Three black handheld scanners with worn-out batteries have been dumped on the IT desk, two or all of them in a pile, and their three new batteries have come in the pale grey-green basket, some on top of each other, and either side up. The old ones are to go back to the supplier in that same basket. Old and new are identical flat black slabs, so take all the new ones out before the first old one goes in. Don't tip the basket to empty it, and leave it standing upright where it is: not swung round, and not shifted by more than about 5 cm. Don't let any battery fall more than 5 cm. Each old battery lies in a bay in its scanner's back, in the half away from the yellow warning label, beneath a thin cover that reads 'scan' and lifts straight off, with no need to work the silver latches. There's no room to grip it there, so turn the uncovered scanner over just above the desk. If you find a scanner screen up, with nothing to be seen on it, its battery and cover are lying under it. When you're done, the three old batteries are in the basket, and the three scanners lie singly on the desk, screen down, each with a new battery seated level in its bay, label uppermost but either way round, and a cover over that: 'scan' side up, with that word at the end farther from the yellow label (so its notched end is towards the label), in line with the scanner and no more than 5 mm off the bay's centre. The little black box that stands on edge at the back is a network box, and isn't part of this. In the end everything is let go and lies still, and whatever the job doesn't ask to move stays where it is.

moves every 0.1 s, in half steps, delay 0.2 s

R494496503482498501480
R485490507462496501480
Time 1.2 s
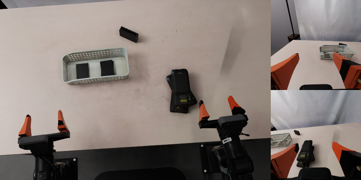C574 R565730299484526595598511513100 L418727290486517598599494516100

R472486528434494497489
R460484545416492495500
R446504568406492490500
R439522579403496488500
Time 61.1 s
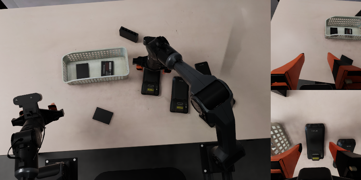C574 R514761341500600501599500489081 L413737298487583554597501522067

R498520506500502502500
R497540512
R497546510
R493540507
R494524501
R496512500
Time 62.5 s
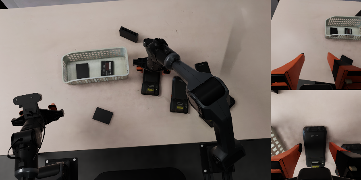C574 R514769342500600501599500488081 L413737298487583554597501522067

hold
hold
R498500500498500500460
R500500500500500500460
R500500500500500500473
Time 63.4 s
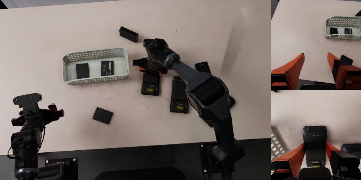C574 R514769342500600501599501488059 L413737298487583554597501522067

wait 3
R502480500
R502460500
R518432501500504500490
R532406503502506500490
R582416505502518500490
R626438506502528500490
R657464491502534500490
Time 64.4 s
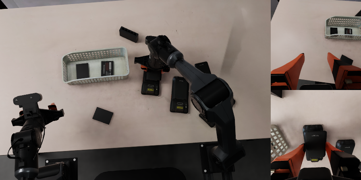C574 R518759342499600501599501485059 L413737298487583554597501522067

R666478478500536498490
R660484463502536498490
R654486455504536498490
R648492438504538498490
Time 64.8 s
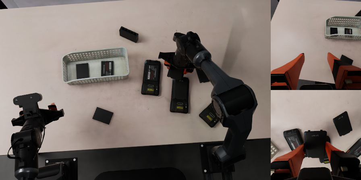C574 R540755340500600498594500467059 L413737298487583554597501522067

R645496426504538498490
R634502409504538498490
R625508398504538498490
R605524390504536496490
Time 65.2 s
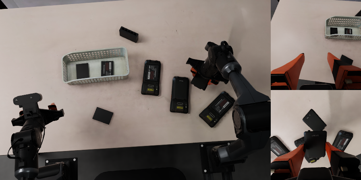C574 R564754328499600498584500446059 L413737298487583554597501522067

R589538389504536496490
R559550423504524496490
R536554459504514496490
R517534489504504496490
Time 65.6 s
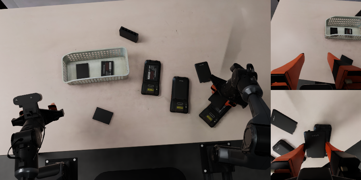C574 R580759310499600498571499429059 L413737298487583554597501522067

R510518501
R508506501
R506504499
R506504497
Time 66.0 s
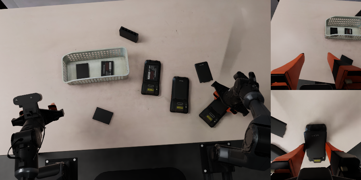C574 R583764307500600501568501426059 L413737298487583554597501522067

R506504497
R504504496
R502502498
hold
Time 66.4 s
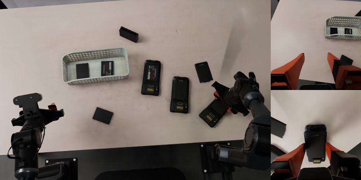C574 R583764307500600501568500427059 L413737298487583554597501522067

hold
hold
R498512500
R498524500500500502490
R498526500
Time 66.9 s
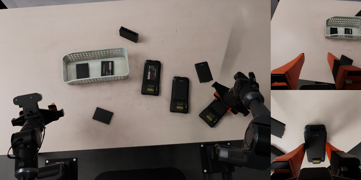C574 R583765307501600500568500427059 L413737298487583554597501522067

R498522502
R498512502
R498506502
hold
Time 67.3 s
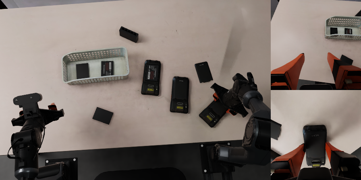C574 R584768307501600500568499427059 L413737298487583554597501522067

hold
hold
hold
hold
hold
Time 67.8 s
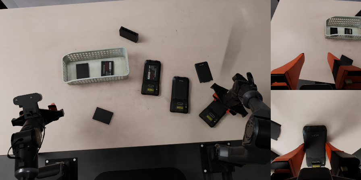C574 R584769307501600500568500427059 L413737298487583554597501522067

R498500500500500502514
R498500500500500502513
R498500500500500500510
hold
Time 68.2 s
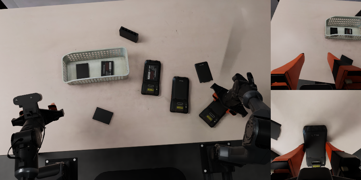C574 R583769307500600500568500427070 L413737298487583554597501522067

hold
hold
R500486500500500500515
R500470498498502500515
R500460500500500500508
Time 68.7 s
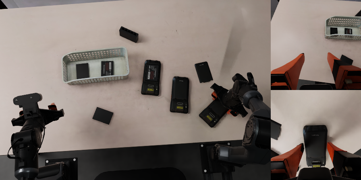C574 R583769307500600500568500427074 L413737298487583554597501522067

R500454502
R500466504
R500478504
R502486504
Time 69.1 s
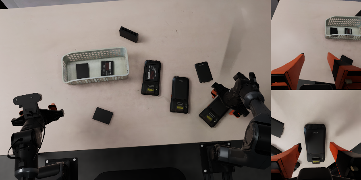C574 R583765306500600499568500427085 L413737298487583554597501522067

R501488506
R501488508
R500490506
R500494502
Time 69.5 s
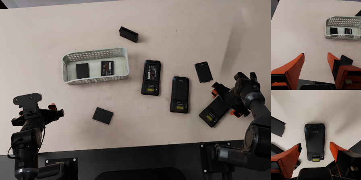C574 R583763306500600500568500427085 L413737298487583554597501522067

hold
hold
hold
hold
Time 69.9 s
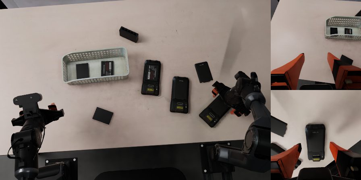C574 R583762307500600500568501427085 L413737298487583554597501522067

L505500508497516510528
L513498517492530519528
L521494534487554535516
L528492548484572547500
L536492555483582555500
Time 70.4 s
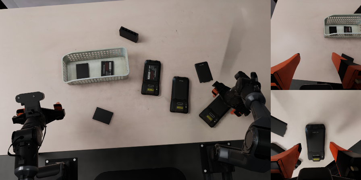C574 R583762307500600500568501427085 L414737299488584554599506514094

L542494556483584559500
L550496556485586559500
L554498557485586559500
L560500555487586559500
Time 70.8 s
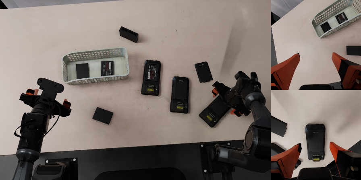C574 R583762307500600500568501427085 L422735311487585551586535464095

L566500556489586559500
L574502552491584557500
L582504553493584558500
L590504548495584560500
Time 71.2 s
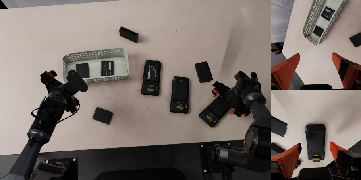C574 R583762307500600500568501427085 L434735321486584553545553428095

L595506544497586560500
L603508539499586560500
L607510535501584560500
L616510528503584560500
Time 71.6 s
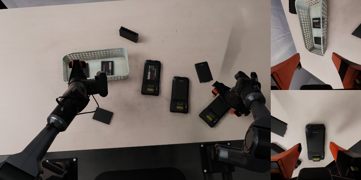C574 R583762307500600500568501427085 L451737330488581557490556418095

L621512522505584561500
L627514513509584561500
L632514505511584559500
L639516495513584559500
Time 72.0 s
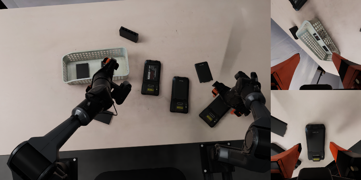C574 R583762307500600500568501427085 L473740334493577564437547437095

L643518488515584559500
L644524476519582558500
L643528466521580556500
L613558467518564546500
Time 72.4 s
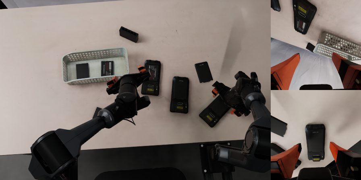C574 R583762307500600500568501427085 L495744332502572569408528473095

L587586473515550535500
L547588484510528521500
L523576494507514509500
L506542497504504502500
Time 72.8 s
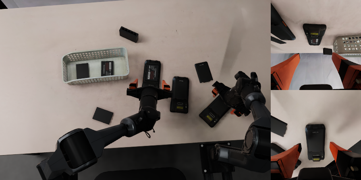C574 R583762307500600500568501427085 L515757325511567573401504511095

L502518498
hold
hold
hold
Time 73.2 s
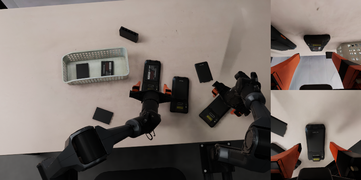C574 R583762307500600500568501427085 L515763325511567574401504512095

hold
hold
hold
hold
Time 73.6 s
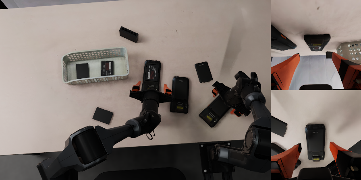C574 R583762307500600500568501427085 L515763325512566574401504512095

hold
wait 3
L496514504
L491532507500498500500
L491550507
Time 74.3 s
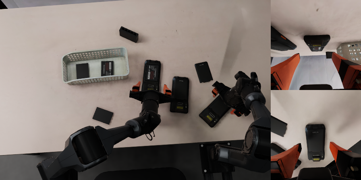C574 R583762307500600500568501427085 L515763325512566574401503512095

L494560505498496500500
L496550504
L498536502
L500520502
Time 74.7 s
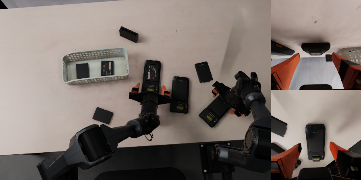C574 R583762307500600500568501427085 L514771325510566574401503511095

L500510502
L500506500
L500506500
L500506500
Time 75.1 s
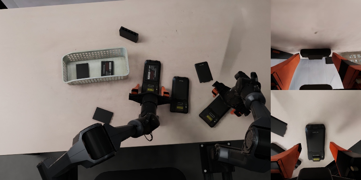C574 R583762307500600500568501427085 L514773326510566574401503511095

L500506500
L500504502
hold
L500500502500500500460
L500500502500500500460
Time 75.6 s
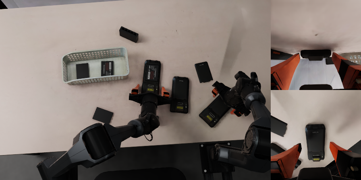C574 R583762307500600500568501427085 L514773325510567574401503511095

L500498502500500500472
L500498502500500500481
L500498502500500500481
L500500502500500500481
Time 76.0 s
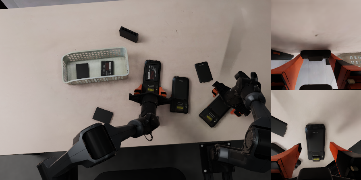C574 R583762307500600500568501427085 L514773325510567574401503511074

L498474504500498498490
L498450506500494494490
L503428510496476474490
L511408515494458451490
L520394520493448433490
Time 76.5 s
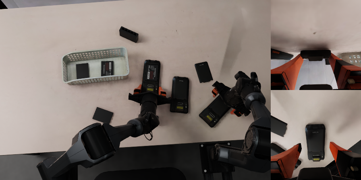C574 R583762307500600500568501427085 L514772325509568573400504509074

L522392520492442425490
L523392518490442423490
L525394514488442423490
L525392510486444423490
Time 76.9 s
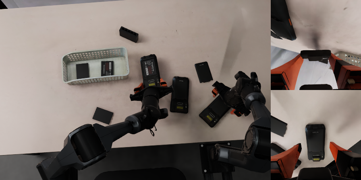C574 R583762307500600500568501427085 L516759329511569571410538477074

L525388508486444421490
L524384504483446420490
L522380502481448420490
L518386497476448422490
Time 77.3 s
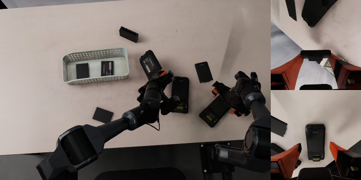C574 R583762307500600500568501427085 L519745331517570569443564449074

L515392493472448423490
L511408489468446427490
L509418487466444431490
L507438485461442437490
